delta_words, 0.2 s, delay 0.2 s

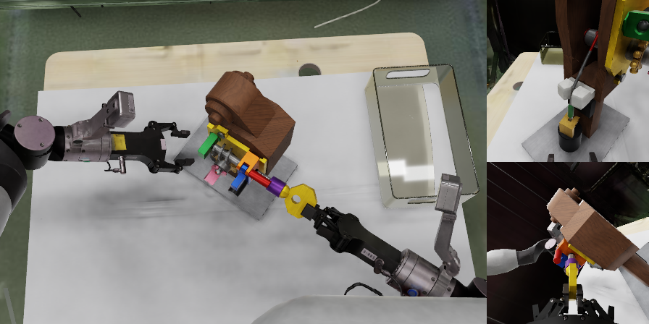R 98 732 175, -83 0 56, 34 79 50, 9. L -109 888 329, 86 48 15, 18 -2 -98, 48. Camera 964, 0 95 32, 100 0 0

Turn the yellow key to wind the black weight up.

R tipnear 1 tipleft 1 close 9 L right 0 tipaway 0 close 1
